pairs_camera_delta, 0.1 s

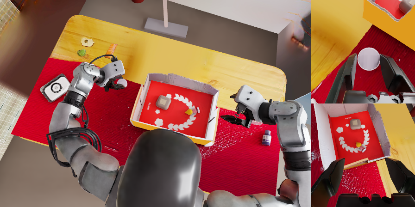R 228 11 628, -58 -9 81, 51 -82 27, 68. L -132 -82 788, 57 10 82, 28 91 -31, 37. Camera 787, -1 -31 -95

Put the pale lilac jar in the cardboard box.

R: position x=+3 y=-2 z=-2 rotation rx=+0.1 ry=-0.2 rz=+0.5 grip=+1 | L: position x=+0 y=+0 z=+0 rotation rx=+0.0 ry=+0.0 rz=+0.0 grip=-37
